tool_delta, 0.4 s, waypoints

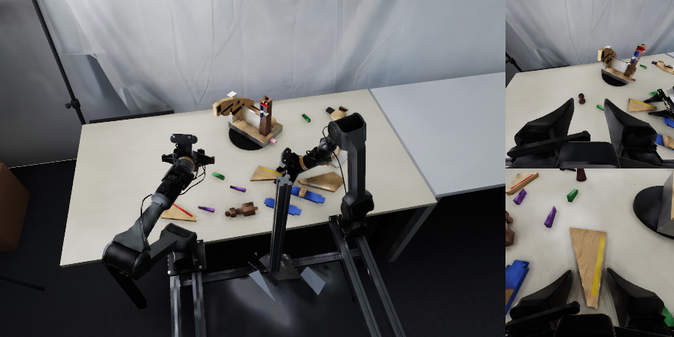R 108 1134 876, -68 72 13, 18 0 98, 58. L -201 880 781, 1 51 86, 100 3 -3, 48. Camera 1146, 0 78 63, 100 0 0

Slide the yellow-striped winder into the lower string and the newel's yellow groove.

R500501500501501499465 L500500500500500500499
